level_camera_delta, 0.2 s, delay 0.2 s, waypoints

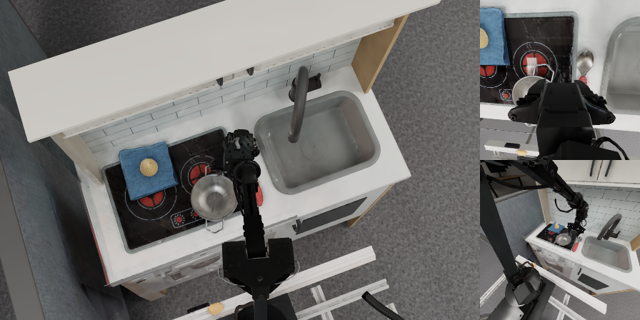R -18 1191 330, -12 99 -1, 93 12 34, 40. Camera 1325, 0 96 28, 100 0 0

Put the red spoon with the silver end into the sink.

R529511493499503501490
